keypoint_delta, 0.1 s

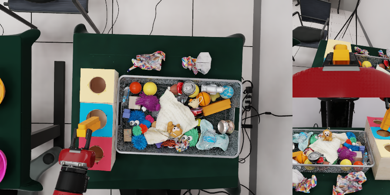R -195 751 -123, 11 40 91, 98 -19 -3, 31. Camera 1031, 1 100 -1, 100 -1 0

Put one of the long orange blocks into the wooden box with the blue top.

R509537511529495499470507501
